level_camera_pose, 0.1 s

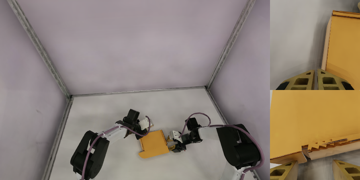R 182 863 340, -82 57 -3, -2 2 100, 40. L 45 833 415, 61 75 24, 37 0 -93, 0. Camera 884, -2 73 68, 100 3 0
R546716335418557497498502600040 L511708354561575524537500407000

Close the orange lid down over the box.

R545716335418557497497502600040 L511710353559577523537499407000
